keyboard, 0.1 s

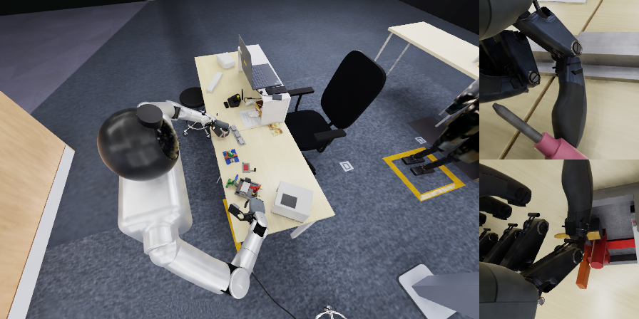R 34 1010 334, -34 94 2, 6 0 100, 38, tips 22 90 51, 6 152 133, -22 87 78, -43 102 82, -63 120 75. L -110 1054 913, 11 92 -39, -97 1 -26, 9, tips 20 -60 64, 13 -123 130, -18 -101 59, -38 -117 63, -56 -130 67. Camera 1081, 0 83 56, 100 0 0

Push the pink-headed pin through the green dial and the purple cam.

R> z2 L> s1 x9
